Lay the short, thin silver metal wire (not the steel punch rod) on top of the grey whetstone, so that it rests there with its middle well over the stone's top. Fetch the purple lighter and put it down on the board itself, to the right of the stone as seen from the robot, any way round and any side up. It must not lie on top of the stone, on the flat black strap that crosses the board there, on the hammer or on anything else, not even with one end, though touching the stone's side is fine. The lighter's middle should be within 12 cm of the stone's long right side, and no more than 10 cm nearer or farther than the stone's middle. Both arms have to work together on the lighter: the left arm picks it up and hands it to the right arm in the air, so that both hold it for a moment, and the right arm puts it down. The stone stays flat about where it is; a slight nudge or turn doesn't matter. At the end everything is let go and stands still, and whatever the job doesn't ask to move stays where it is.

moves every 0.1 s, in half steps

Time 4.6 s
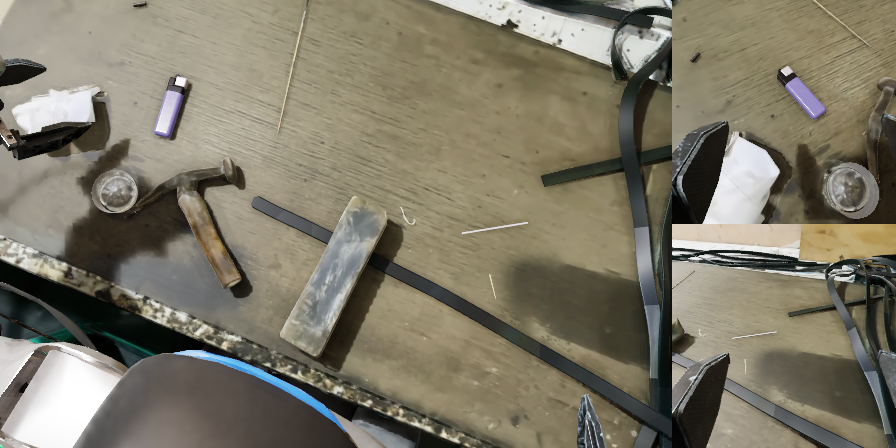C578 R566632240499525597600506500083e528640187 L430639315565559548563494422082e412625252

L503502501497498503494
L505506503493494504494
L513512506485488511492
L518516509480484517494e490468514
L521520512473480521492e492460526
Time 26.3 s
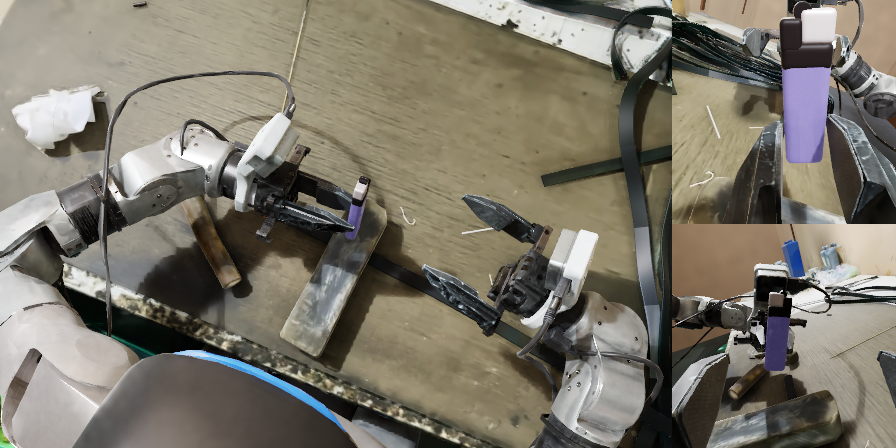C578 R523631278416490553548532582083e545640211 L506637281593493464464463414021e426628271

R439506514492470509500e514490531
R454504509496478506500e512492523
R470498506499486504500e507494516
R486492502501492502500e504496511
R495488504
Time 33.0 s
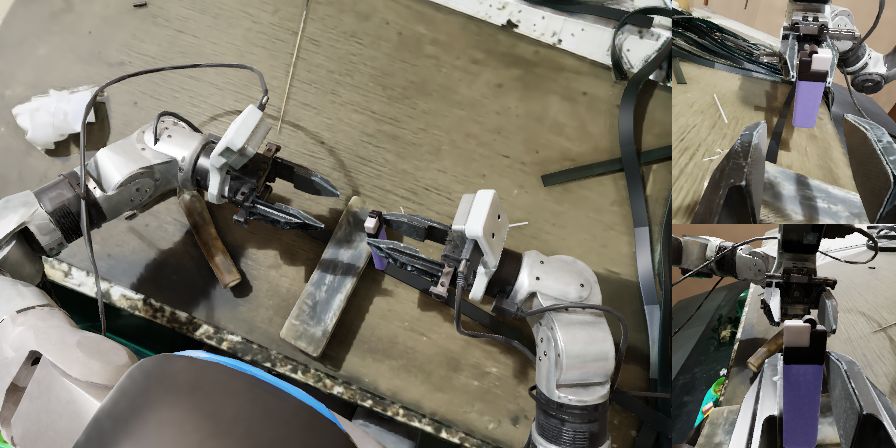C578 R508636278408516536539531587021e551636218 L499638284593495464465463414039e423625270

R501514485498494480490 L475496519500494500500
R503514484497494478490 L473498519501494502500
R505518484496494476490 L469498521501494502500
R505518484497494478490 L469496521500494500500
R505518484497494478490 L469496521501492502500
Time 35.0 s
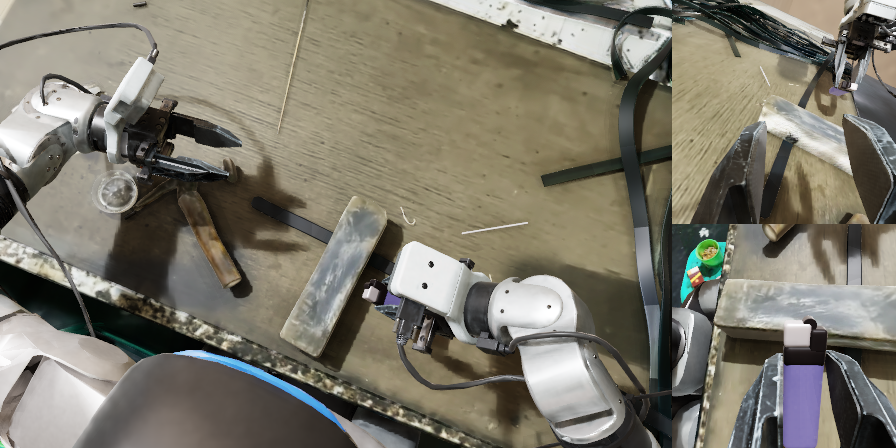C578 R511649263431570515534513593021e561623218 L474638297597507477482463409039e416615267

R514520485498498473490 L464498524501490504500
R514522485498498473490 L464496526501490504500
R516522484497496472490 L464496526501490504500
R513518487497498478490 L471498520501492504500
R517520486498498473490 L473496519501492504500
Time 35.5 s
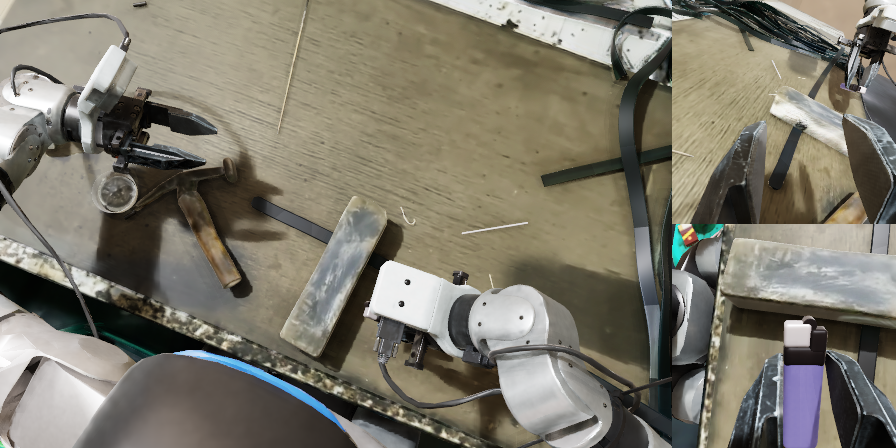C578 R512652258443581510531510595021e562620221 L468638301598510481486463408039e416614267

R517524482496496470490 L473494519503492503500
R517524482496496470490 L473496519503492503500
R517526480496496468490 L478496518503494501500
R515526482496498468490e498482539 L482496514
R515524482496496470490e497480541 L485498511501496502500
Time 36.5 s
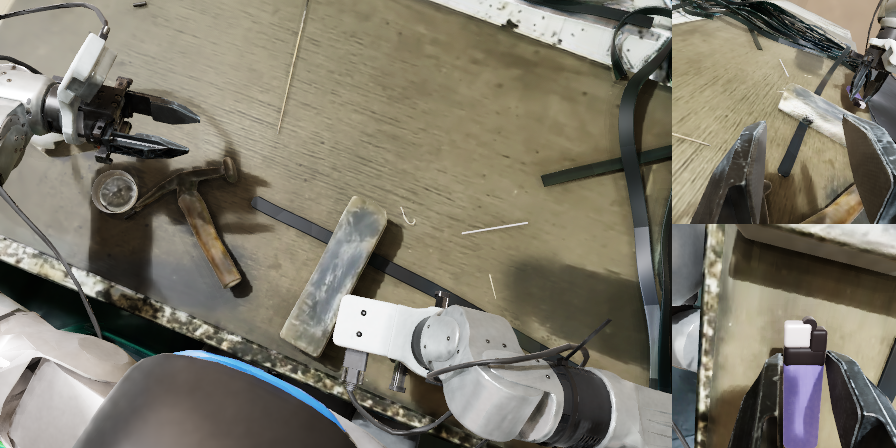C578 R514661252473596504523502597021e560616234 L464637304598512484489464407039e416614268

R509520495498502486490 L495502504
R508514498497502490490 L496500501
R507512496496502493490
R506512500498502494490
R506512504498504494490
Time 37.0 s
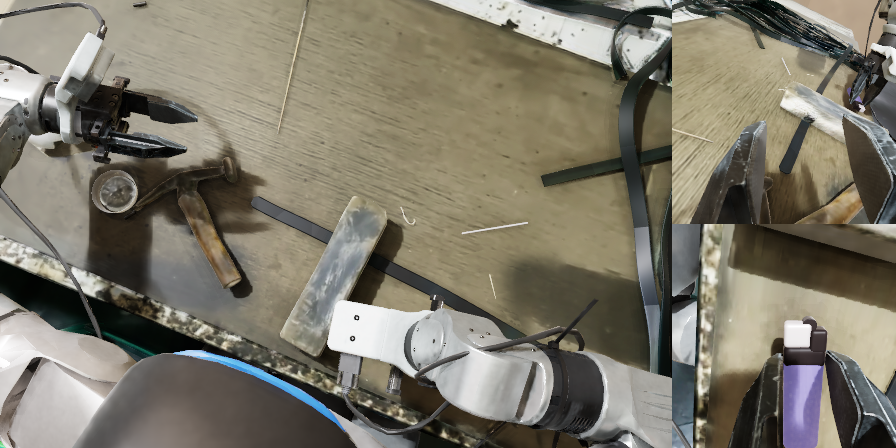C578 R515664251478598503522502598021e559615237 L464638304598513484490464407039e416614267

R508514504498504494490e501484510
R509514503498504494490e501480510
R506514500498502494490
R503514501
R506512504
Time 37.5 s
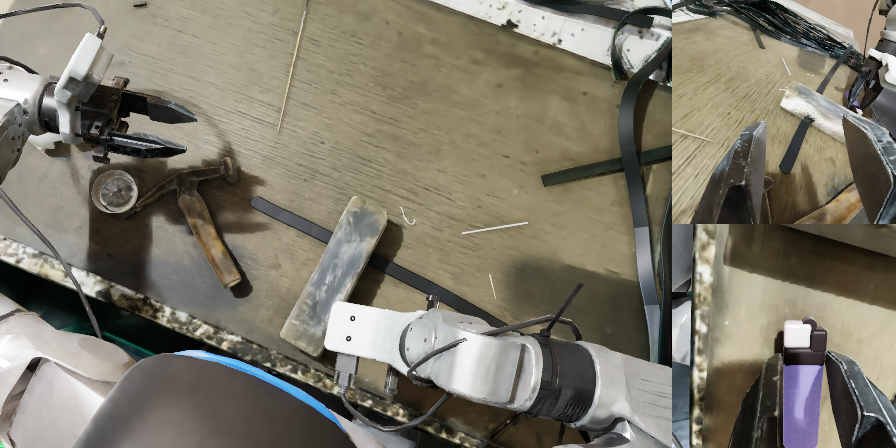C578 R515666251481598501521503598021e558613238 L463638304598513484490464407039e416614267

R508512506500504494490e499484509
R505512509e499480511
R507514502
R506514498
R506508506
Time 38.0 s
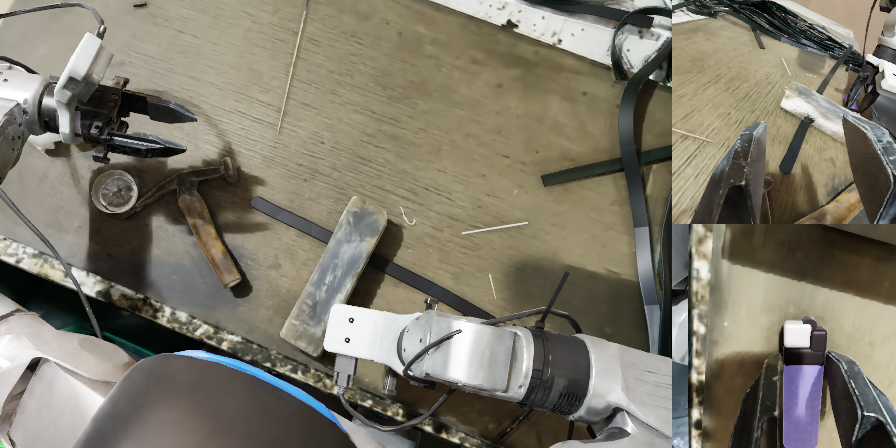C578 R515669250482598501521503598021e558611240 L463638304598512485490464407039e416614267

R508504510e501490502
R507502508501502497518e501490502
R506502506501502497518
R506502504499502498515
R506502506
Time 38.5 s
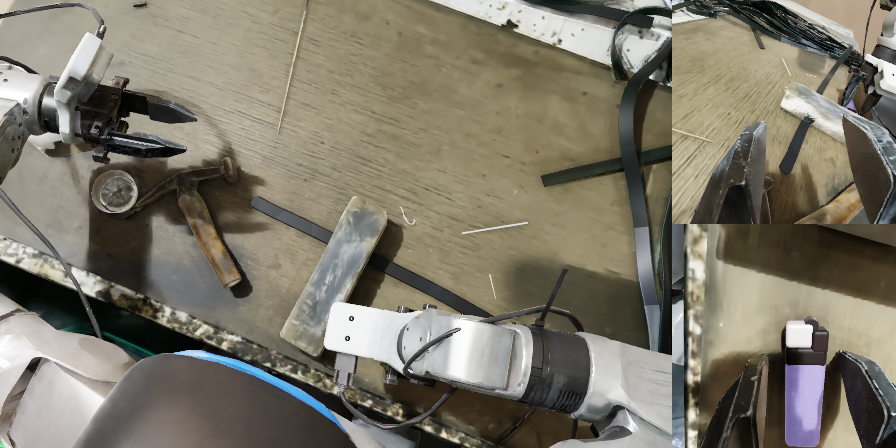C578 R515669251482598501521503598037e558610240 L463638304598512485490464407039e416614267

R506502504
R506502504
R506502504
R506502504
R506502504
R506502504
R506502504
R506502504
R506502504
R506502504
R506502504
R506502504
R506502504
R506502504
R506502504
R506502504
R506490504
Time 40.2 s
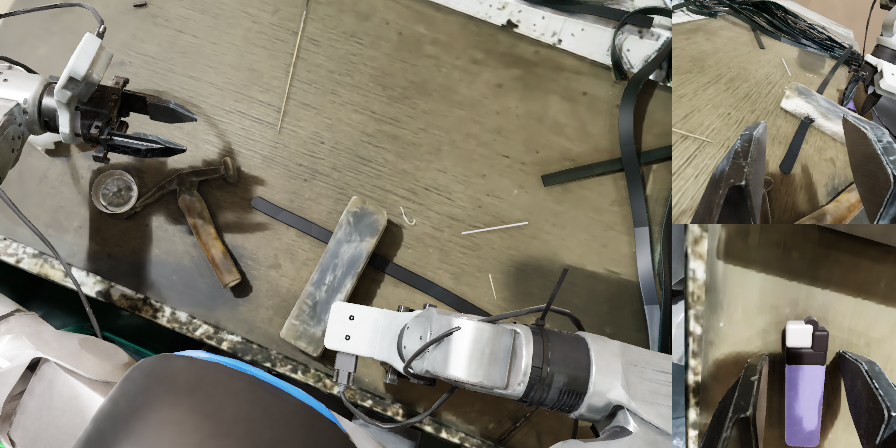C578 R515669251482598501521503598037e559609240 L463638304598512485490464407039e416614267

R506478504
R504478505
R504476505e504458505
R509474510502496499500e507446502
R511472509
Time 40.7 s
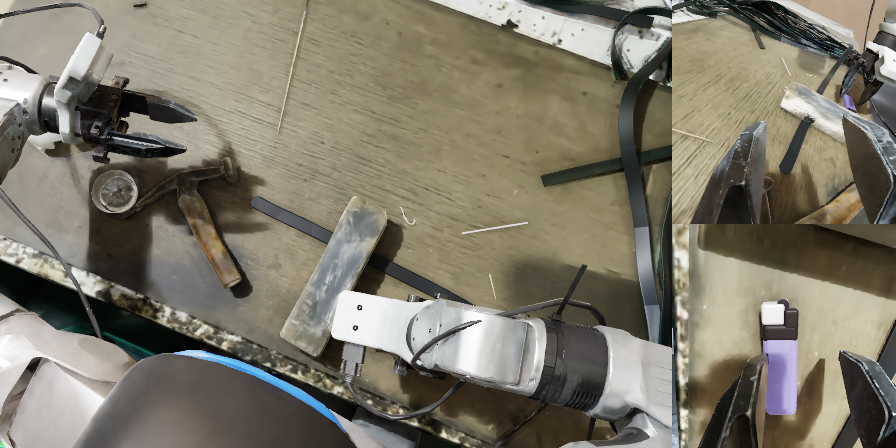C578 R518664254485599503522500598038e559603241 L463638304598512485490464407039e416614267

R508476504496494501500
R507480508
R511488515500492500500
R519492519500492500500
R523494526504492499500
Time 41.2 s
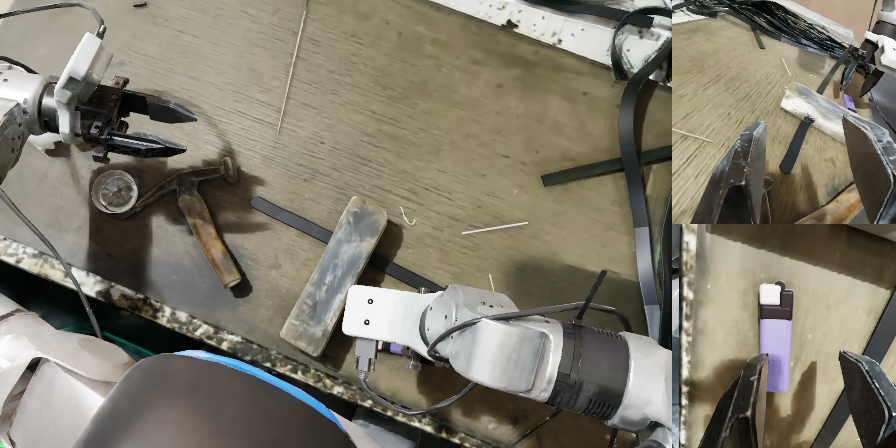C578 R521661255484599500518503598038e561598239 L463638304598512485490464407039e416614267

R524494530504492499500
R524494528502490499500
R526494529502490499500
R520494523504492499500
R521496525503494497500
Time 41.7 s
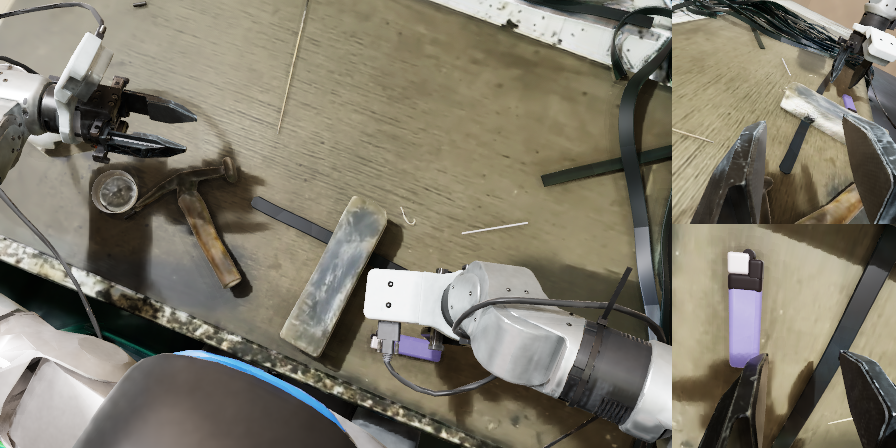C578 R525660259485599499513503599038e562594236 L463638304598512485490464407039e416614267

R523496526503492497500
R527496531503492497500
R529496531503490497500
R527494531503490497500
R529494531503492497500
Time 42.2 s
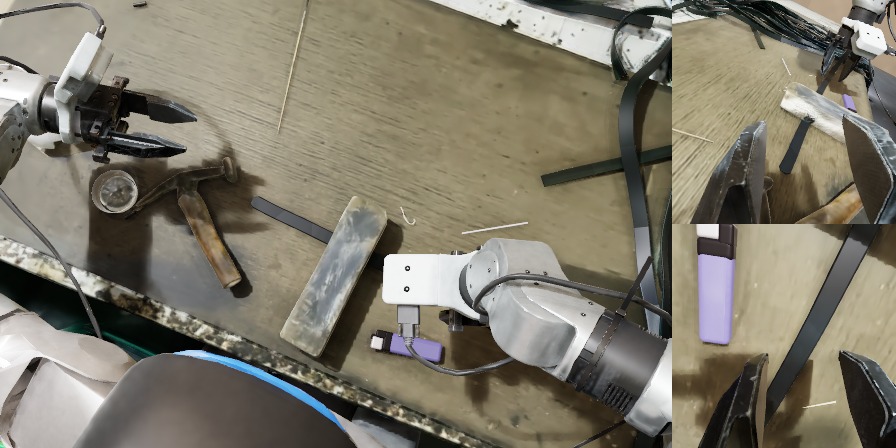C578 R530660264486599498507503600038e562593236 L463638304598512485490464407039e416614267

R529494531504492499500
R521494525504494499500
R521494525503494497500
R523494526503492497500
R527492531503490497500
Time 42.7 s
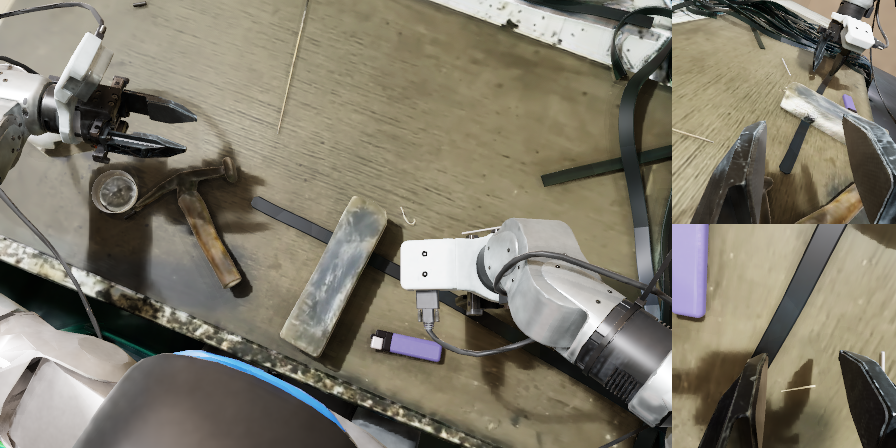C578 R535660268487599497503503600038e562593236 L463638304598512485490464407039e416614267

R530492532503490497500
R530492532503490497500
R528492533503490497500
R528492533505490496500
R521492525503494497500
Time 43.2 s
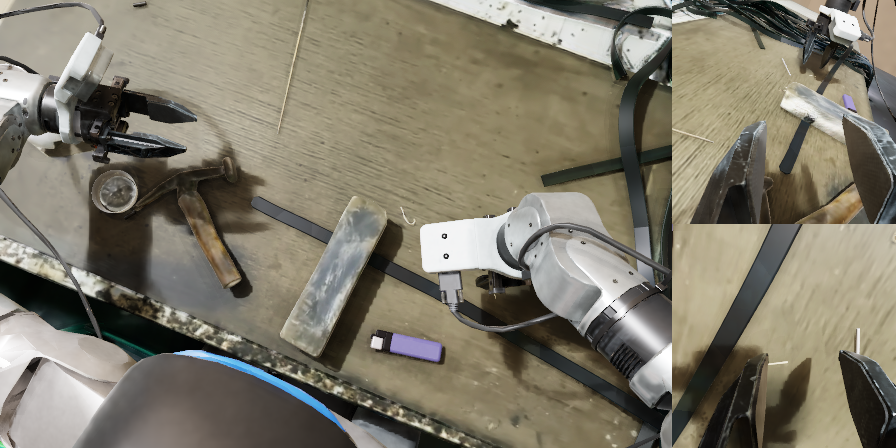C578 R540660273488599497496503600038e561593237 L463638304598512485490464407039e416614267

R520492523503494497500
R519492521503494497500
R523492524504494499500
R522492522504494499500
R520492523503494497500
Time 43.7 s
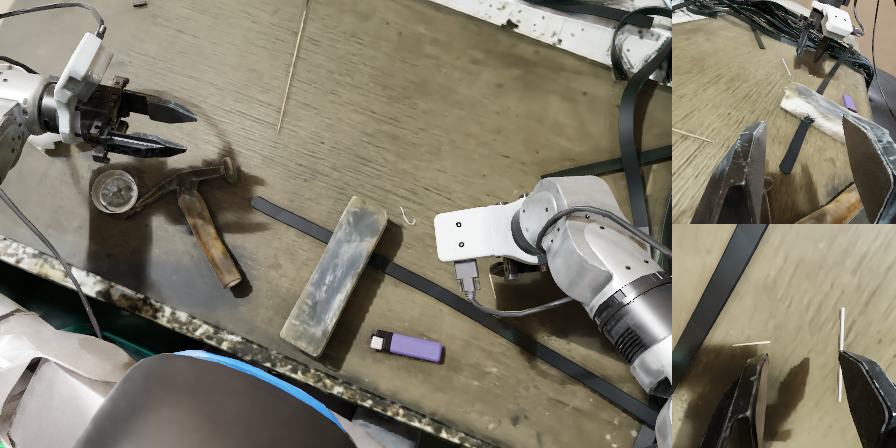C578 R544660277489599497493502600038e561594238 L463638304598512485490464407039e416614267

R517492520503494497500
R516492518
R516492518502496499500
R516494516
R514492517501496497500
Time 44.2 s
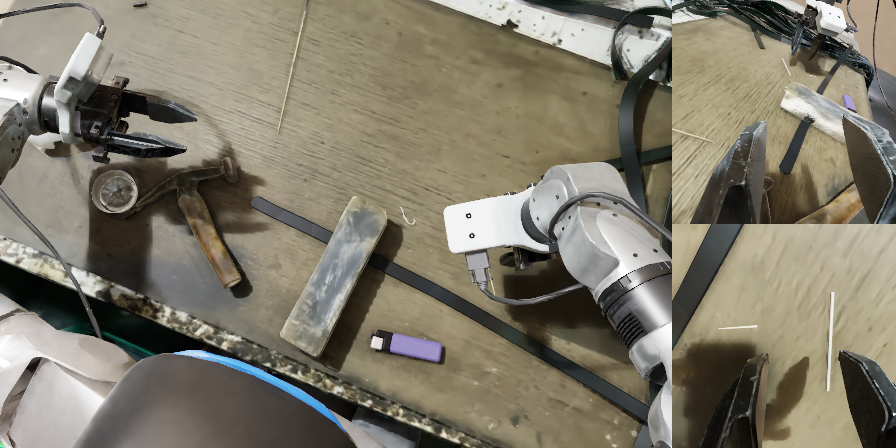C578 R547660279489599496490503599038e560595239 L463638304598512485490464407039e416614267

R513492515
R511492515
R513490515504496499500
R513492515
R513492515
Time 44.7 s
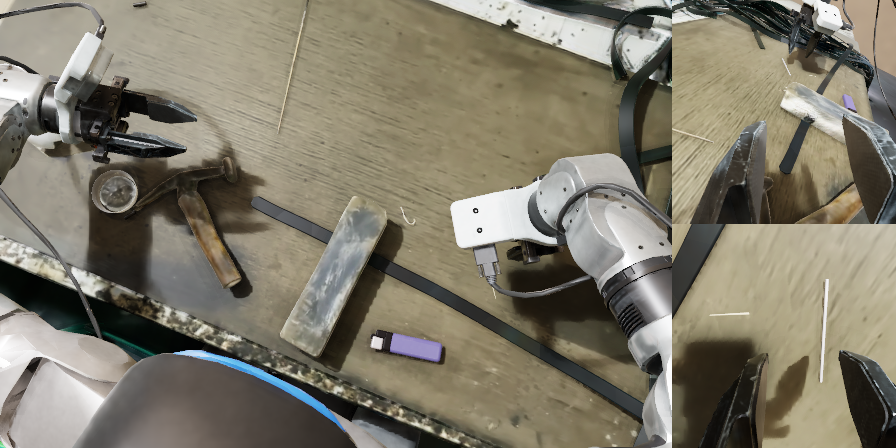C578 R548661281490599496487503599038e560595240 L463637304598512485490464407039e416614267

R511492515504498499500
R511490515
R511490515503496497500
R511490515
R509490514
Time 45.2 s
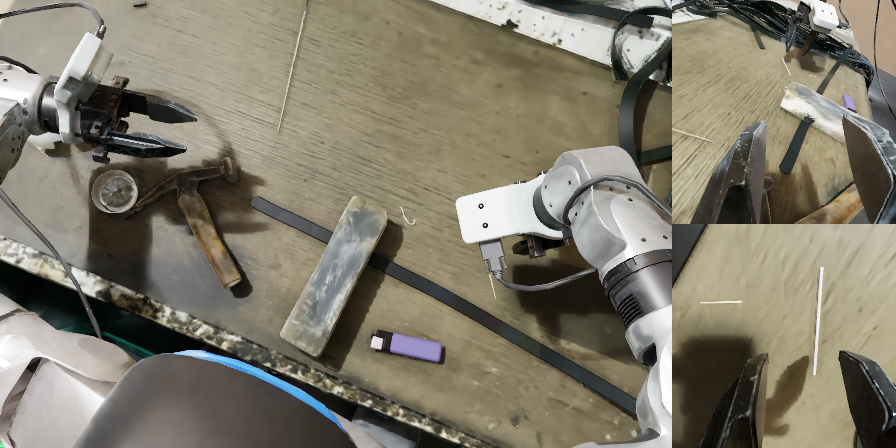C578 R550661282491599496485503599038e559596241 L463637304598512485490464407039e416614267

R508490512
R505490509
R502490508
R502490508
R502490508
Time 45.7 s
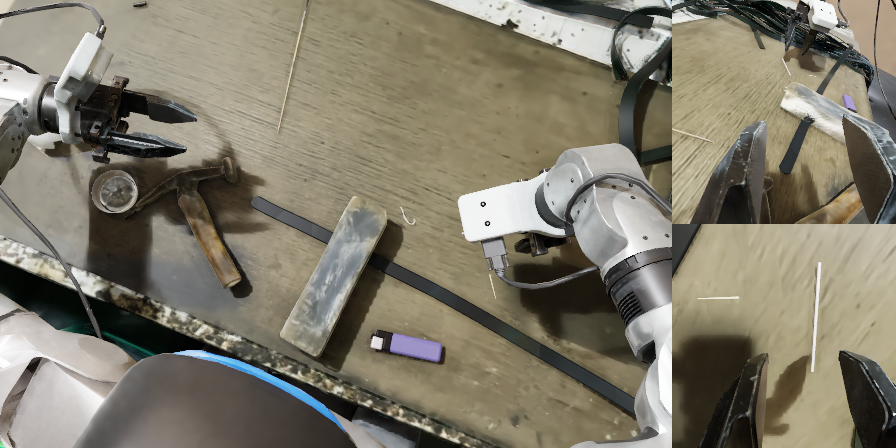C578 R551660283491600496485503599038e559596242 L463637304598512485490464407039e416614267

R502492508
R502492506
R502494506
R501496504
hold
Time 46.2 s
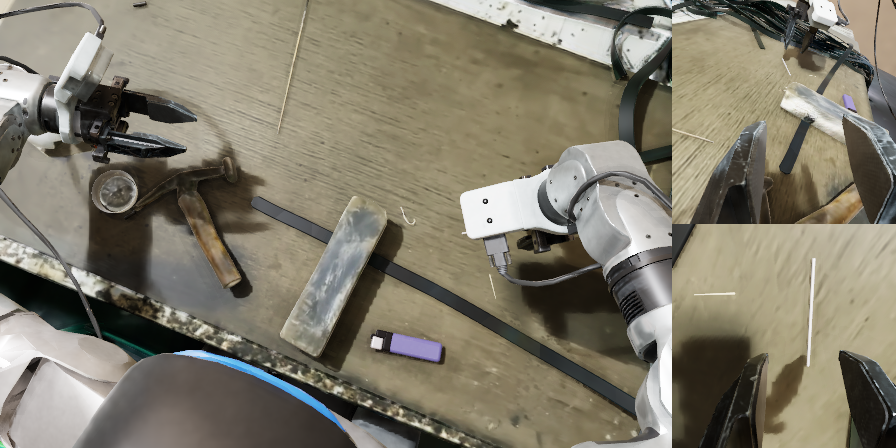C578 R551660283491600497485502599038e559596242 L463637304598512485490464407039e416614267

hold
hold
R494508502500498500479
R493514504500498500479
R493518504500500500487
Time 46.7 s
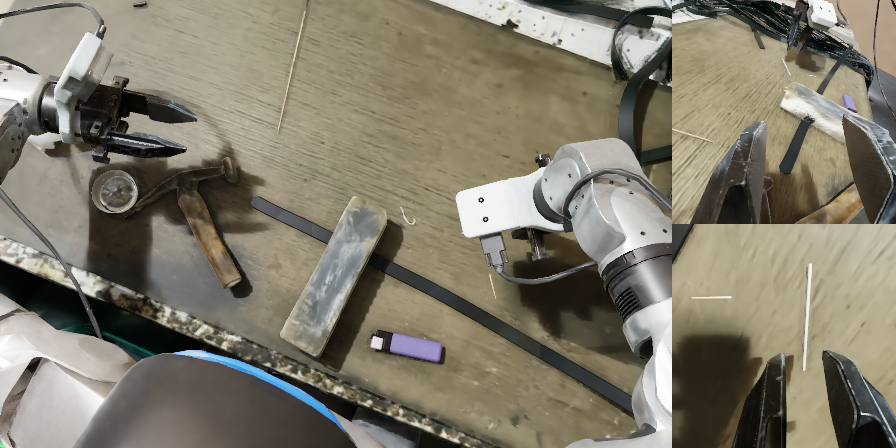C578 R550660284491600497484502599018e558596243 L463637304598512485490464407039e416614267

R496520501
R496522499
R497522499
R499522498
R499520496498500501500
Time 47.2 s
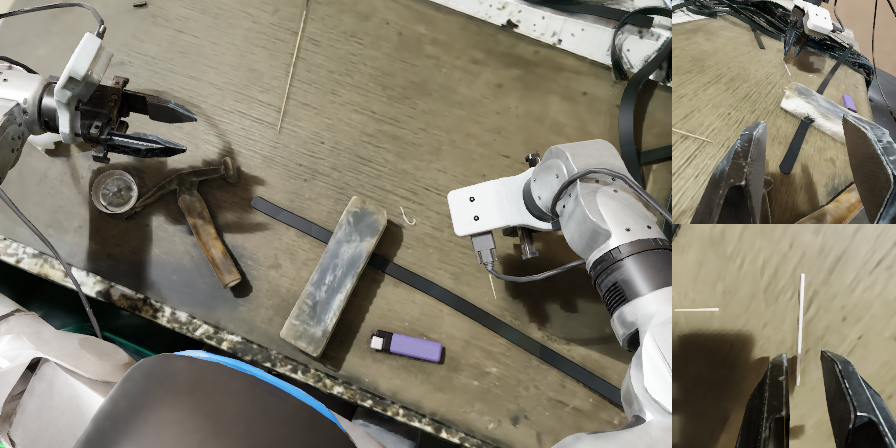C578 R548663285491600497484501599017e557598244 L463637304598512485490464407039e416614267

R499520496
R499518496
R499516496
R501514496
R503516495
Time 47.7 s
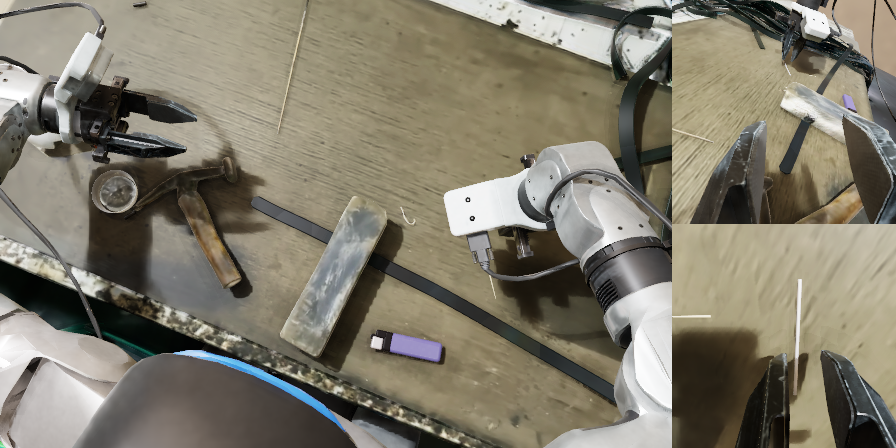C578 R548665285491600498484501599017e557600245 L463637304598512485490464407039e416614267

R503518495
R502520493
R502520493
R502518493
R501518496
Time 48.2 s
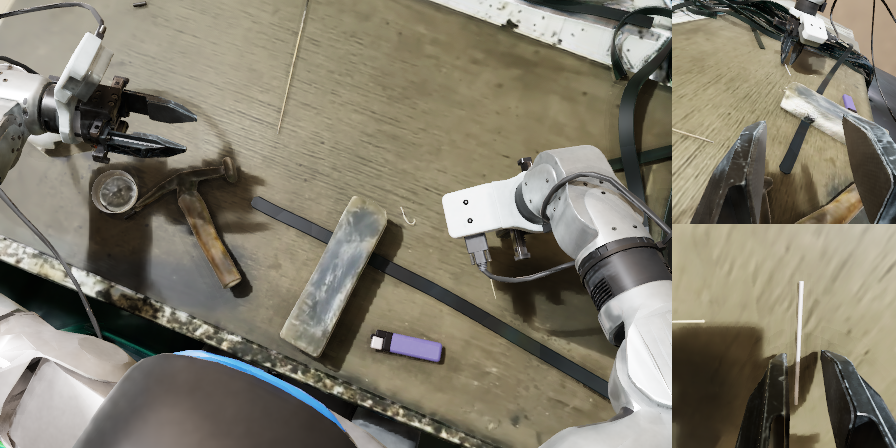C578 R548668285491600498484501599017e557601245 L463637304598512485490464407039e416614267

R503518495
R502516493
R502512493
R502508493
R502508493
R502508493
R502508493
R502508493
R502508493
R502506493
